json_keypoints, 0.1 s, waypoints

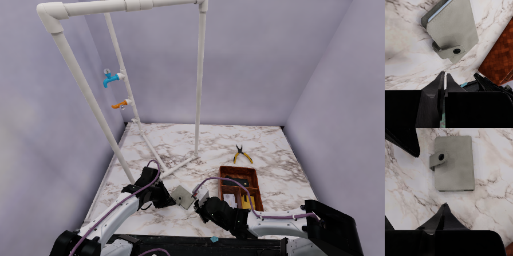R 177 50 68, 54 68 -50, 79 -62 0, 0. L 201 156 64, 32 -49 -81, 35 -73 58, 0. Camera -85 68 834, 71 0 -71, 2 -100 1
{"right": {"points": [112.7, -31.6, 128.4, 169.2, 56.0, 68.1, 184.9, 43.6, 68.1]}, "left": {"points": [162.0, 214.2, 160.9, 204.5, 148.5, 69.4, 197.4, 163.2, 57.8]}}

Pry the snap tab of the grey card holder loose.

{"right": {"points": [112.8, -32.2, 127.6, 169.3, 56.1, 68.4, 185.0, 43.8, 68.4]}, "left": {"points": [154.8, 221.4, 147.2, 214.2, 166.0, 58.4, 204.4, 178.5, 46.2]}}
